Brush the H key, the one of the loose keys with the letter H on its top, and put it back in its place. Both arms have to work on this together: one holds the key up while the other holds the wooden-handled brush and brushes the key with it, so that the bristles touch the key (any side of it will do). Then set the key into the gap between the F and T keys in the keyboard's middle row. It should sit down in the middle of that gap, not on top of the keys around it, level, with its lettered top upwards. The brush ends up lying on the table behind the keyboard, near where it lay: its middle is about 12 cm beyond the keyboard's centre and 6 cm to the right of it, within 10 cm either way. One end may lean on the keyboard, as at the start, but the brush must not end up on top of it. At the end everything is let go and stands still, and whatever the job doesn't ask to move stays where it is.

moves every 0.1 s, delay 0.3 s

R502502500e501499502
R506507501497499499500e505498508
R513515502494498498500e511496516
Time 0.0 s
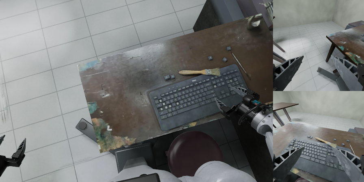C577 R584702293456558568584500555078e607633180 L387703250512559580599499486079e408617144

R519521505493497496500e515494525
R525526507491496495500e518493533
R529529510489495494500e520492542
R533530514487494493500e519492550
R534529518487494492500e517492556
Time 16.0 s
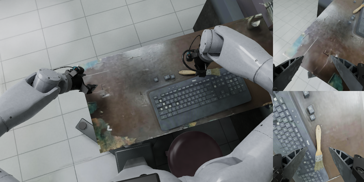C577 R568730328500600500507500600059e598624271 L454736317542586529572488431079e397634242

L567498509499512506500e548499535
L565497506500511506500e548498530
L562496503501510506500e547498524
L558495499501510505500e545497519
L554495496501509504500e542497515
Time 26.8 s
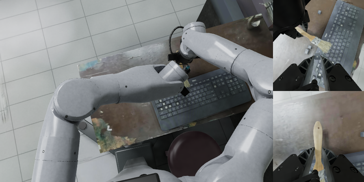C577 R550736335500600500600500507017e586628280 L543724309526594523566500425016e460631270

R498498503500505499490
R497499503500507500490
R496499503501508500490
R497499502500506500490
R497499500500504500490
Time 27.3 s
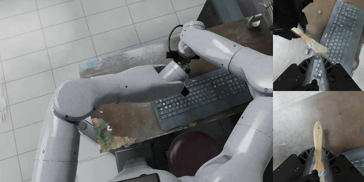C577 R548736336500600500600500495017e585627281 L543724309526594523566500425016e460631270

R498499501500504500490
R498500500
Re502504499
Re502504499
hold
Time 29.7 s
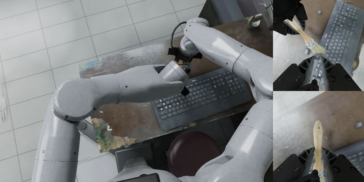C577 R550732336500600500599500486017e587628280 L543724309526594523566500425016e460631270

R490499501
R496499500
R503500499e506506496
R507499499e509507494
R506501497
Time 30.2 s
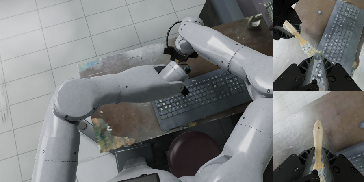C577 R546731337500600500599500486017e586628281 L543724309526594523566500425016e460631270

R507501497
R507500498
R506499498
R503499499
hold
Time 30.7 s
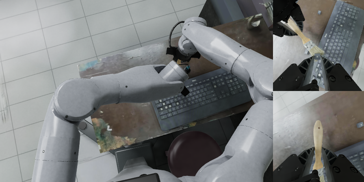C577 R549731336500600500599500486017e588630279 L543724309526594523566500425016e460631270

R496499500
R493499501
R491498501
R492498501
R493498502e499505500
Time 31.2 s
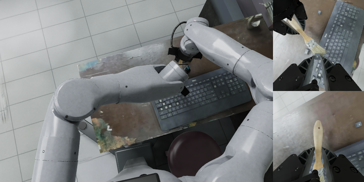C577 R550731336500600500599500486017e589630279 L543724309526594523566500425016e460631270

R493498502e499506500
R493500500
R495501500
R494500501
R495500500
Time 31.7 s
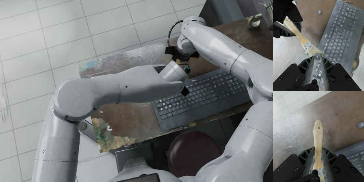C577 R547731337500600500599500486017e588631279 L543724309526594523566500425016e460631270

R496500500
R497499500
R499499499
R501499499
R503499499e505505496
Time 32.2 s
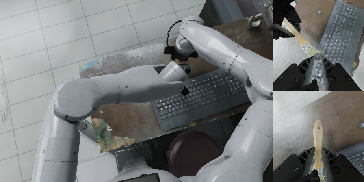C577 R546731337500600500599500486017e587631279 L543724309526594523566500425016e460631270

R503499500e505505496
R503501498
R503501498
hold
hold
hold
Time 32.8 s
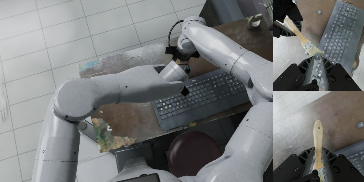C577 R548730337500600500599500486017e589632278 L543724309526594523566500425016e460631270

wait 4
R500501500 L500500499
R500502500 L500500498
R502504500500497500490 L501499496500502500490
R503506500500495499490 L501498495500503500490
R505506499499491499490 L501498493500504500490
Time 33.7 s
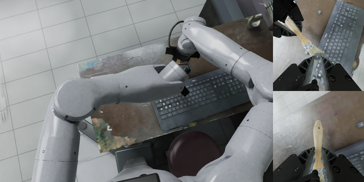C577 R547731336500600500599500487017e589633278 L543725309525594523566500425016e460631270

R506506498499487499490 L501498492500505500490
R508505498499485499490 L501498492500506500490
R509504497499483499490 L501499492500505500490
R510504497499483499490 L501500492500505500490
R509504497499483499490 L502501491500505500490
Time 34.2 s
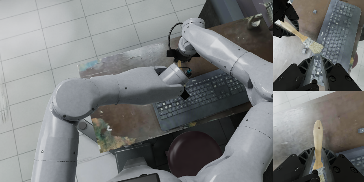C577 R549733336501600499600499507017e589633278 L544724305527594521560500420016e459630271

R509503497499483499490e498492503 L501502491500505500490
R509503497498483499490e494485506 L502503490500505500490
R510500500499482498490 L501503490500505500490
R508500502500482498490 L502503490500505500490
R508501500499483498490 L502504491500505500490
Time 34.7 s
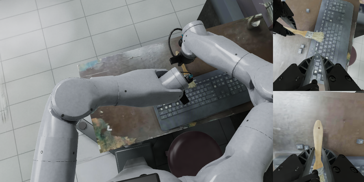C577 R554736333502600497592499539017e589632278 L545725300529594518553500415016e459630271

R508501500499483499490 L502505491501505500490
R508501500500482499490e490482507 L503507491501505499490
R509502499500482499490e487479508 L503509490500506499490
R509499501500481497490 L502510491499505500490
R508499501499482498490 L503510491499505500490
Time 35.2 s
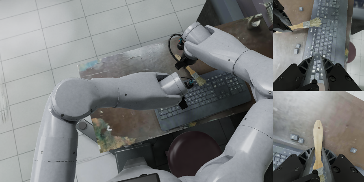C577 R558737332505600497575499566017e587627280 L546727296531594516545501411016e459630271

R507501500499482499490 L503510492500505500490
R508501500499482499490 L502510493500505500490
R508501500499482498490 L502510493500504500490
R508501500500482498490 L502510495500504500490e500511499
R504500500500490499490 L502506496e498510499
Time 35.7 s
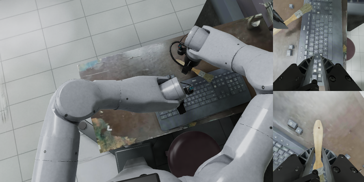C577 R562738331508600497549499587017e583621282 L546732292532594512536500407016e460632270

R504500499499490499490 L502506497
R505501500499486499490 L501507500
R505501500500489499490 L501507500
R505501500500489500490 L501506499
R505502500499487500490 L501506499
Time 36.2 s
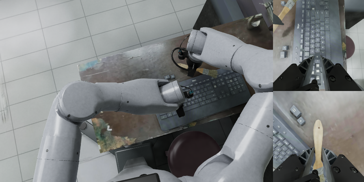C577 R566739330511599498525499597017e582619283 L546736290532594511533500406016e460635270

R505501500499491499490 L501505500
R503501501500494499490 L502503500
R503503502501494499490 L502502500e497508499
R502504501500494499490 Le496508499
R501503500500497500490
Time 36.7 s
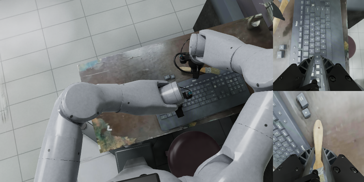C577 R568741330511599499509500600017e581619283 L546739290532594511533500406016e461637270

R501503500
R501503501 L500500502
R501504500 L499500502
R501504501500499500490
R500504501
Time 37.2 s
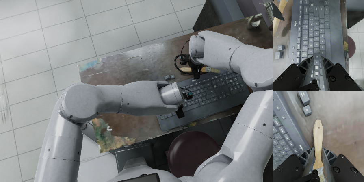C577 R568742330512599499504500600017e580619283 L547739290532594511533500406016e460639269

R500503502
R500503502
R499504502
R499504501
R499504501
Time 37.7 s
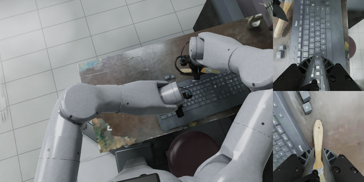C577 R569744329512599499503501600017e580621284 L547739290532594511533500406016e460639269

R499502502
R499502502
R499503502
R499502501
hold
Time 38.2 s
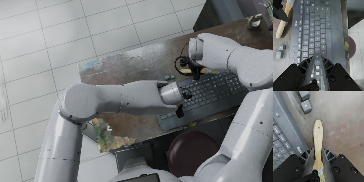C577 R569746329512599499503500600017e579622284 L547739290532594511533500406016e460639269

R499500502
R499500502
R499499502
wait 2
R499500501500500500514 L501501500
hold
R500500500500500500511 L501502500
L501503500
R500500499500500500510 L500504499
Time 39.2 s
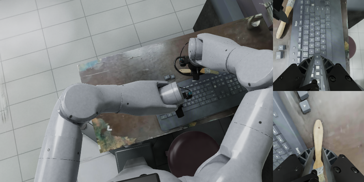C577 R568746330512599500503500600029e579622284 L547740290532594511533500406016e460639269

R500500499500500500510 L500504499
R500500500500500500506 L500503499
hold
hold
hold
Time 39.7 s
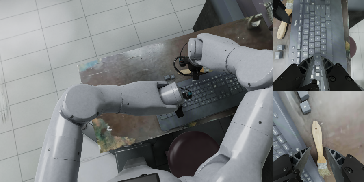C577 R568746330512599499503500600039e579622284 L547741290532594511533500406016e460640269

L501501500
L501502499
L501501499
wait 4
R500498500 L500500501500501500514
R500495500 L500500500
R500490499 L500500500501500500509
R501487498 L498500504
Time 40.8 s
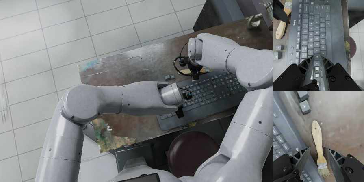C577 R568746330512599500503500600039e579622284 L547741290532594511532500405017e461640269

R501485499 L498497503
R501485499 L498494503
R500489500 L499494502
R500491499 L501490497
R501491498 L502487496
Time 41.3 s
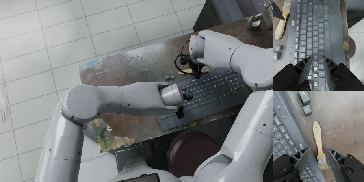C577 R568740330512599500503500600039e580618283 L547740290532594512533501406026e461640269

R501489499 L502484498
R500489500 L501484497
R500490499 L501484498
R500490498 L501484497
R501492499 L502486497
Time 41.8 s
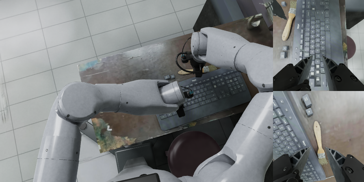C577 R568735330512599500503500600039e582614282 L547735290532594512533501406026e459637270

R501493500 L502489497
R501497499 L501494497
R500499498 L501497497
R500500498 L501499497
L501499497
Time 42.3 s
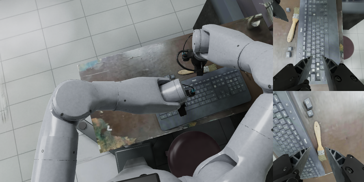C577 R568731330512599500503500600039e583612281 L547729291532594512533501406026e458634270

L501499497
L501500497
L501500497
L501500497
hold
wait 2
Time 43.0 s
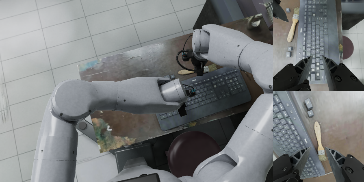C577 R568731330512599500503500600039e583612281 L547729290532594512533500405026e458633270

hold
hold
hold
hold
hold
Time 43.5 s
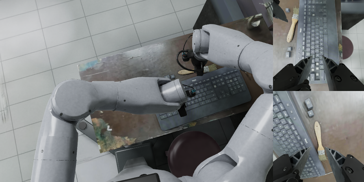C577 R568731330512599500503500600039e583612281 L547729290532594512533500405026e458633270

hold
hold
hold
hold
hold
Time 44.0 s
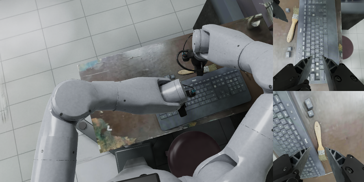C577 R568731330512599500503500600039e583612281 L547729290532594512533500405026e458633270

hold
hold
hold
hold
hold
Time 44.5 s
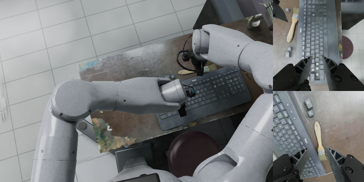C577 R568731330512599500503500600039e583612281 L547729290532594512533500405026e458633270

done
